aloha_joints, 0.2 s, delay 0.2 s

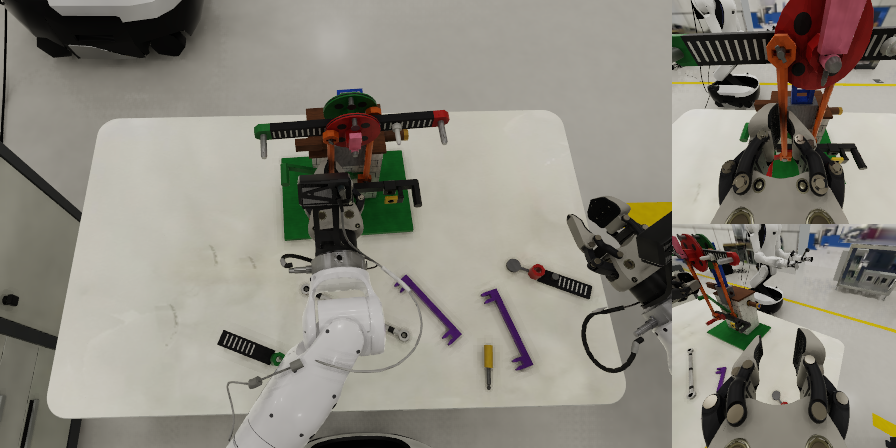R joints 64 -15 -107 -116 -6 3 -43, 452 -315 260, 87 49 -4, 49 -87 0, 40. L joints 78 -91 -53 -96 98 38 -23, 558 38 239, 100 1 -1, 1 -100 0, 9. Camera 186 53 897, 39 -2 -92, -6 -100 0
[1.360, -1.592, -0.927, -1.681, 1.718, 0.658, -0.405, 0.07, 1.110, -0.264, -1.873, -2.027, -0.104, 0.044, -0.751, 0.32]

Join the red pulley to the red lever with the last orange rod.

[1.362, -1.591, -0.929, -1.685, 1.715, 0.655, -0.407, 0.20, 1.198, -0.375, -1.950, -2.122, 0.041, 0.105, -0.679, 0.32]
